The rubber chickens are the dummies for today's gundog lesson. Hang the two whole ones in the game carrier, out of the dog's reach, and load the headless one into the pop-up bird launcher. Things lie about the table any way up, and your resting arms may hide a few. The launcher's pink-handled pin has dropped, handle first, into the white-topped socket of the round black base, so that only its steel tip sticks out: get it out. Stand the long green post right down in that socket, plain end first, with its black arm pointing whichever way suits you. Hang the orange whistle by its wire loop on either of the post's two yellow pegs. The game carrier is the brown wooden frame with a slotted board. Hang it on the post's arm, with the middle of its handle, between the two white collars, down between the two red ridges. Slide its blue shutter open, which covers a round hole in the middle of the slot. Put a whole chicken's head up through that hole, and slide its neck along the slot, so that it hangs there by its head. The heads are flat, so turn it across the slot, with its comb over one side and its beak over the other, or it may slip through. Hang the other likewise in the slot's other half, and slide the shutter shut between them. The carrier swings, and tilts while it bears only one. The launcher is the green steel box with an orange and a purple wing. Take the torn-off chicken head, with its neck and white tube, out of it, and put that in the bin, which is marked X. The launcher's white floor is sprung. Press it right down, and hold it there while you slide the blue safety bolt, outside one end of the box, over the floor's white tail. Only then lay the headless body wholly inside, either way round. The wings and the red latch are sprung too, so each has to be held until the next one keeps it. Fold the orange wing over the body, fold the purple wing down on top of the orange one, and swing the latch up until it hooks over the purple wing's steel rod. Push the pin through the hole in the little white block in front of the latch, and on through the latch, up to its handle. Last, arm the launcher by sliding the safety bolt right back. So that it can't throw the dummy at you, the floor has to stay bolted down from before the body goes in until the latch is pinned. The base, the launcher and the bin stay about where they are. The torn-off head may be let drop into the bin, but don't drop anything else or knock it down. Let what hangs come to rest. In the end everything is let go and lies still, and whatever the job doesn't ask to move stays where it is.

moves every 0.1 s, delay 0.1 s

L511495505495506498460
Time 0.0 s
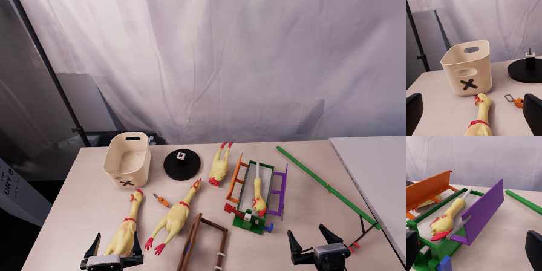C545 R577673316486521597599497515100 L429669312484509598597522513099

L521489510489512496460
L531483514486516494460
L535480517485518492479
L538482518484517492492
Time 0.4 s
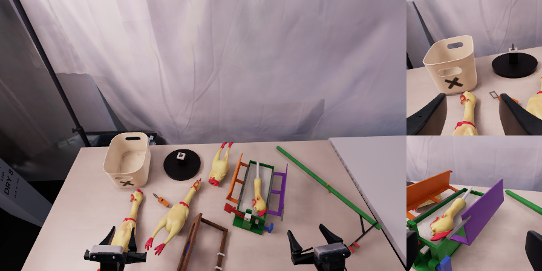C545 R577673316486521597599497515100 L436665316499523597598519496045

L539483519484516491500
L530488514487511493500
L531490513488509493500
L535491514487509493500
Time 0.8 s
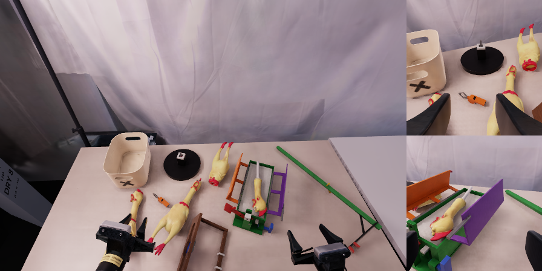C545 R577673316486521597599497515100 L447660322517537592597509479044

L534491515487508493500
L535492515487506494500
L538493515486506495500
L541493515486506495500
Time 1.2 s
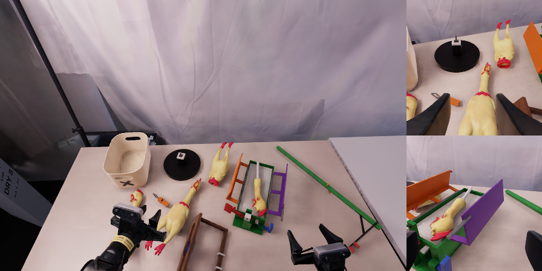C545 R577673316486521597599497515100 L457657326527546584595500470044

L528496510490504496500
L529499509490503497500
L535500509488503496500
L543500510486503495500
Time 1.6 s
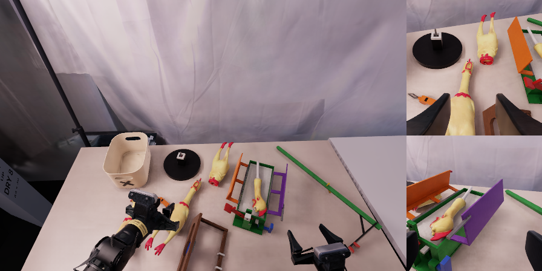C545 R577673316486521597599497515100 L470656331534556575593490465044

L532500508490502497500
L533502507490501498500
L536505507489501498500
L542504508488501498500
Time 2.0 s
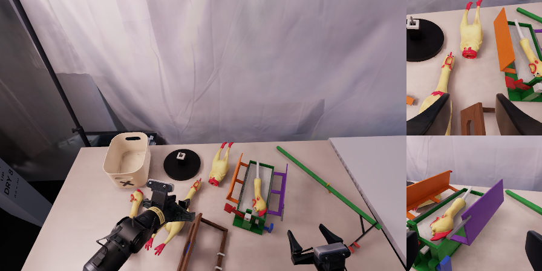C545 R577673316486521597599497515100 L481657335538564567592483465044

L533504506490500498500
L533506505491499499500
L536509504490498499500
L542511505489498499500
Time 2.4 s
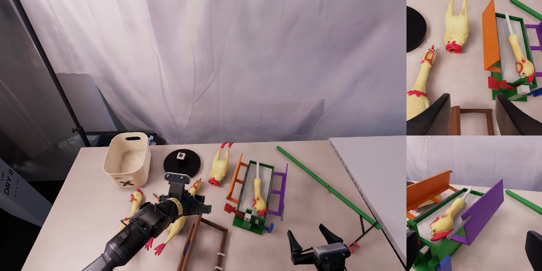C545 R577673316486521597599497515100 L493659337539571559592477467044

L532509504492498499500
L532510504492498500500
L535512504492497500500
L540514504492496500500
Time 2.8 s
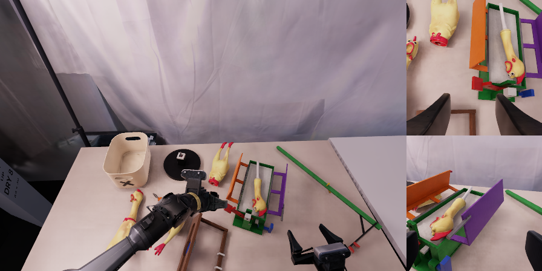C545 R577673316486521597599497515100 L505662339538576553592473472044

L531512503494496500500
L530513504494496501500
L533515505494495501500
L538518506494495501500
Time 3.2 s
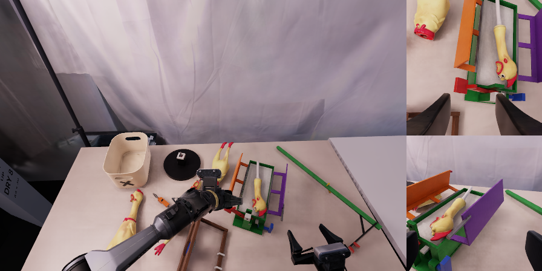C545 R577673316486521597599497515100 L514666341536579550593471477044

L529515504496496500500
L529516506497495500500
L531517509497494500500
L536520511497493500500
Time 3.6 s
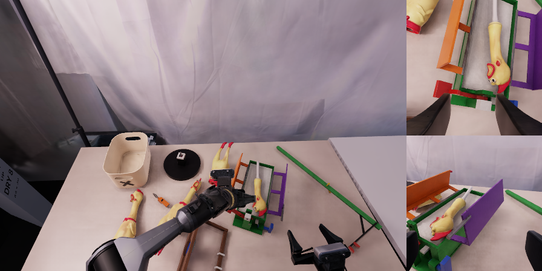C545 R577673316486521597599497515100 L525672343534581547594471484044

L527516507498495500500
L526517509500495500500
L528518513501495499500
L531519516501494499500
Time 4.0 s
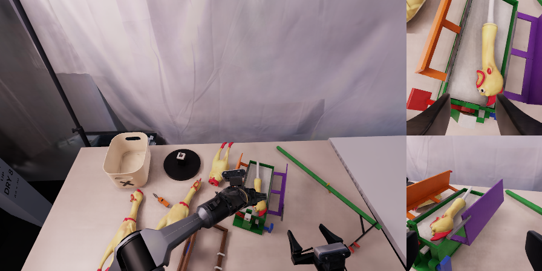C545 R577673316486521597599497515100 L535679348531582548595470491044

L525516513501495499500
L521513513501496498500
L517511513502496498500
L516510513502497498500
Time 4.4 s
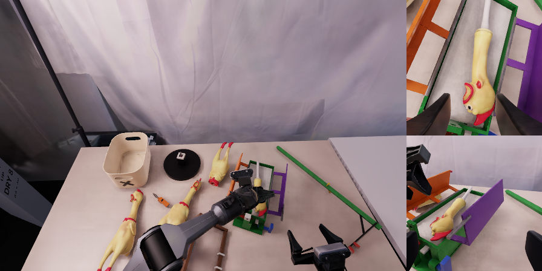C545 R577673316486521597599497515100 L542685353529581551595469496044

L514508511502498498500
L513505509502499498500
L512503508502499498500
L510502507
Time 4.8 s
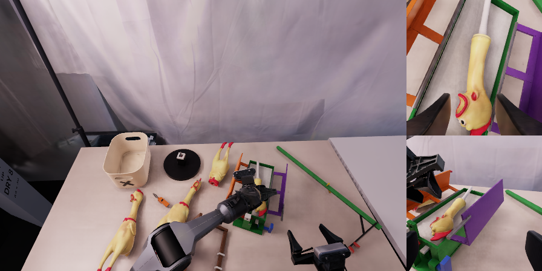C545 R577673316486521597599497515100 L545688356528580552595468498044

L509503506502499499500
L509503506
L509503506502499499500
L507502504
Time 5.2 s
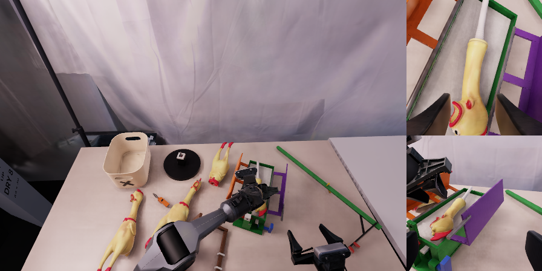C545 R577673316486521597599497515100 L548689359528579554594467498044

L505501501
L504499500
L503498499
L503499499
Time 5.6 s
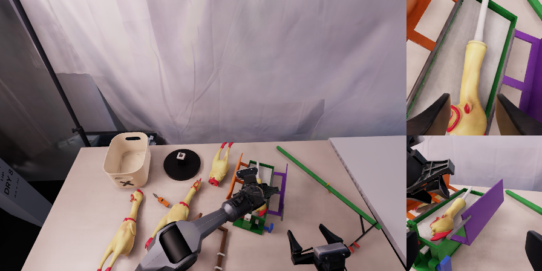C545 R577673316486521597599497515100 L548690359528579554594467499044

L503499499
L503499499
L502499500
hold
hold
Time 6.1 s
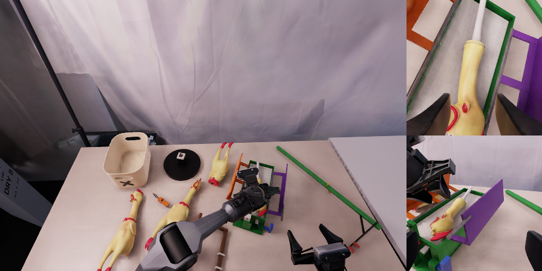C545 R577673316486521597599497515100 L549689359528579555594467498044

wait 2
L502512509501501501500
L504522517501503502500
L504522515501503503500
L502521517501502503500
L503517516
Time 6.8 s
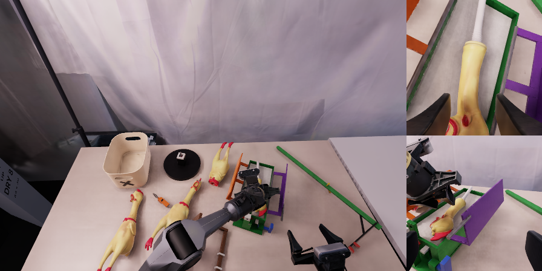C545 R577673316486521597599497515100 L550696362528579555595469496044

L504515515500501501500
L502512512
L502510509
L501509507
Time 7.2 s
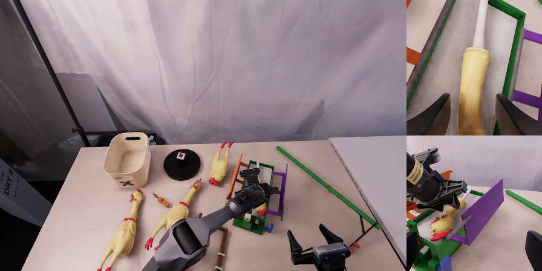C545 R577673316486521597599497515100 L552701367528579555595471494044

L501509507
L501508506
L500506505
L500506505
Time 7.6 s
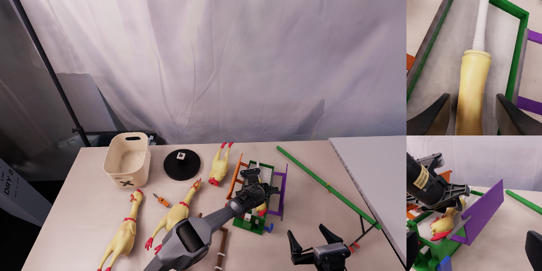C545 R577673316486521597599497515100 L553704369528579555595471494044

L500506505
L499506505
L498505503
L498502502
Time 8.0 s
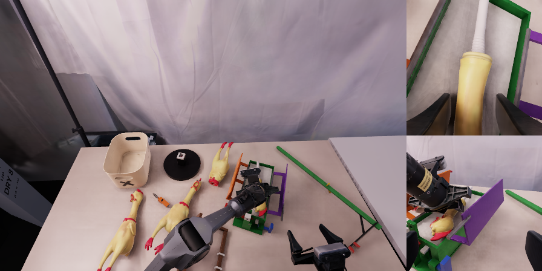C545 R577673316486521597599497515100 L554705370528579555595471494044

L498501501
L497500501
L497501501
L497500501
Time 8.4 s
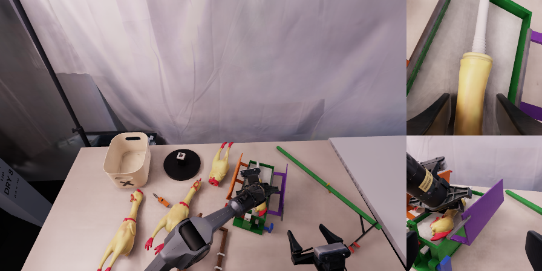C545 R577673316486521597599497515100 L554706370528579555595470494044

L498500501500500500460
L498500500500500500460
L499500499500500500471
L499500499500500500483
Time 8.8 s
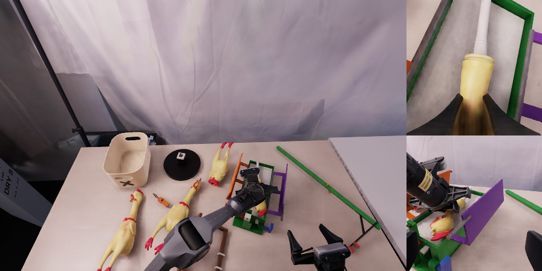C545 R577673316486521597599497515100 L553706370528579554595470494018

L500499500500500500483
L500499500500500500483
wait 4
L500481500
L499462500
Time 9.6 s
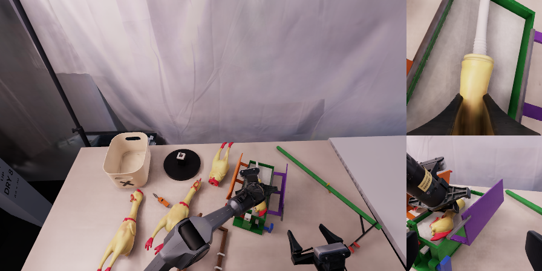C545 R577673316486521597599497515100 L553705370527579554596471494018

L491446508503498499490
L484438517506496497490
L472441528510493496490
L464447535511491496490
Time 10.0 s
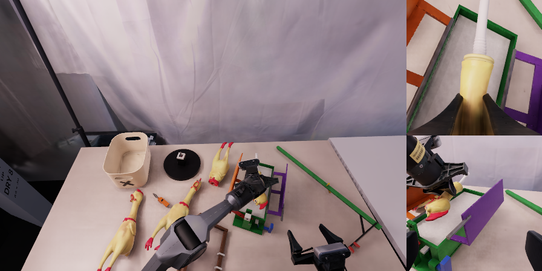C545 R577673316486521597599497515100 L549688374527577558595469497018

L457454539512490498490
L455459541512490498490
L459468536511492499490
L464474532510494499490
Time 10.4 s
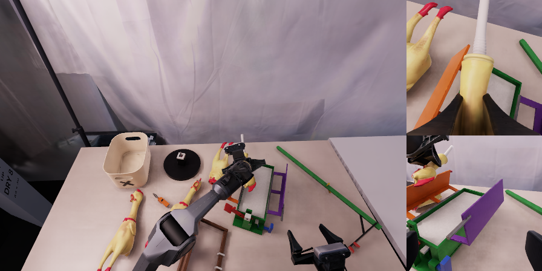C545 R577673316486521597599497515100 L534675386521569570594467503018

L468478528509495500490
L479484519507496500490
L478486519507496500490
L475486522508496500490
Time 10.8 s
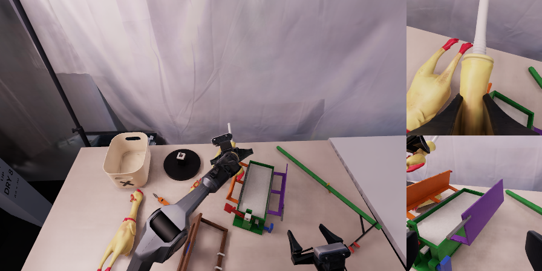C545 R577673316486521597599497515100 L524670393517564575594468507018

L470485526508496500490
L476487521507497500490
L475488521507497500490
L473488522507498501490
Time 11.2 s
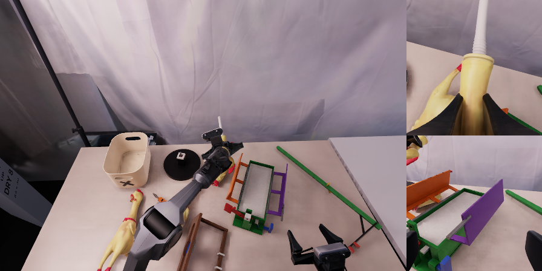C545 R577673316486521597599497515100 L515667400512559580594468509018

L470487525508498501490
L476489519507498501490
L475490519507498502490
L472491521507499502490
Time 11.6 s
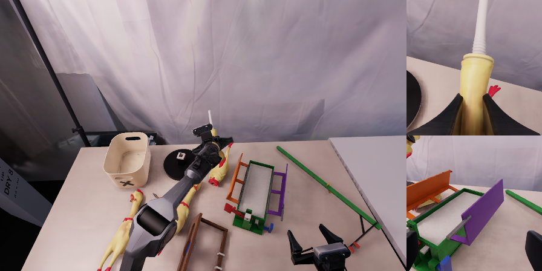C545 R577673316486521597599497515100 L505665407509554583595469510018

L469491524508499502490
L476492519507499501490
L475492519507500502490
L472491520508500502490
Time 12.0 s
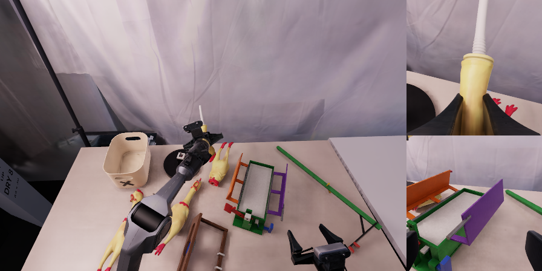C545 R577673316486521597599497515100 L495664413506550587595471510018

L469491521509501502490
L475492517507501501490
L474493516507501501490
L472493517507502502490
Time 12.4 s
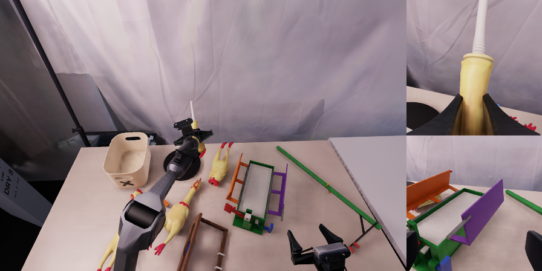C545 R577673316486521597599497515100 L484663419505544590596472509018

L468493519508503502490
L475493514506502502490
L473493513507503503490
L470493512508504504490
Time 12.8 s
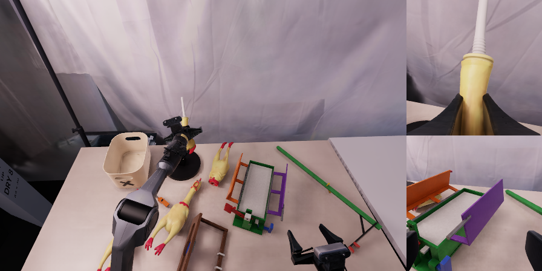C545 R577673316486521597599497515100 L474663424505539592596473506018

L467493513509506503490
L474493510507504502490
L472493507506504502490
L470492505506505503490
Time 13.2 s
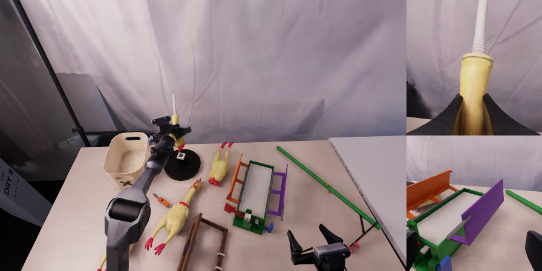C545 R577673316486521597599497515100 L462662427507532594597477501018

L466492504507506503490
L473492503506505502490
L472492500506504503490
L469492497505505505490
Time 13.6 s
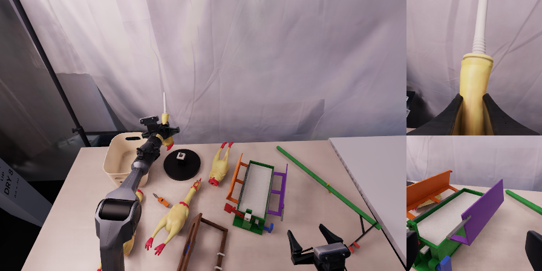C545 R577673316486521597599497515100 L451661428510528596598479496018

L466492496506505505490
L474493497504504503490
L472494495503503504490
L470494492503502505490
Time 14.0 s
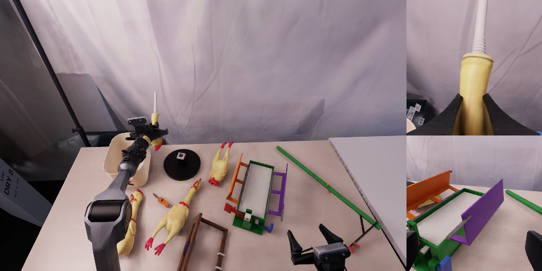C545 R577673316486521597599497515100 L439660427512524596598484492018

L466494490503503506490
L474494492503502504490
L473496491502501505490
L470497489501500506490
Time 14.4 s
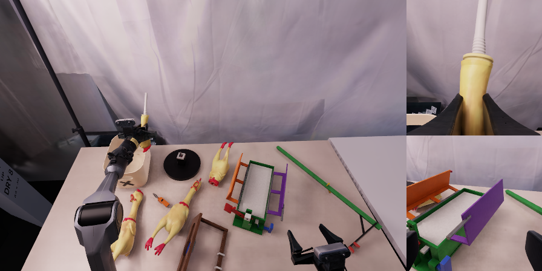C545 R577673316486521597599497515100 L428659423511523597599489491018

L466496488500499508490
L474496491500499506490
L473497490500498506490
L470499488499498506490
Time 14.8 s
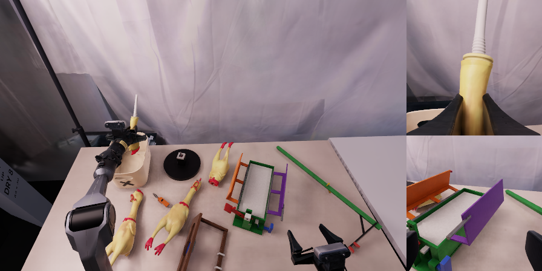C545 R577673316486521597599497515100 L417658420507524597600497494018

L465499486499497508490
L473499490499498507490
L476509491499497506490
L477519491499497506490
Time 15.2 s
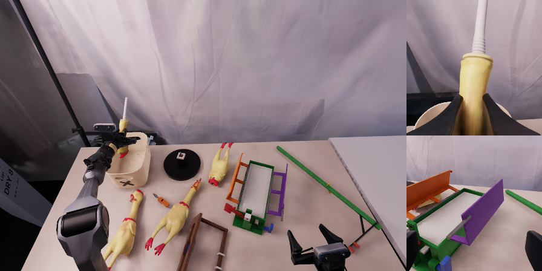C545 R577673316486521597599497515100 L407659415501527596600504498018

L482520492499498505490
L488527496
L495532500
L500536502
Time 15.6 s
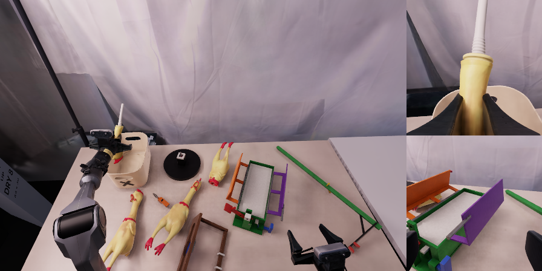C545 R577673316486521597599497515100 L402665413498528596600509500018

L502527502
L502521502
L503517502
L503517502
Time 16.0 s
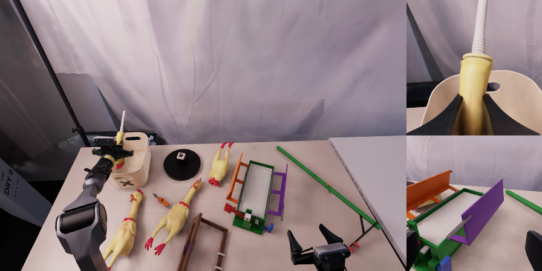C545 R577673316486521597599497515100 L401674413497528596600509500018

L503518502
L503515502
L503513502
L503512502
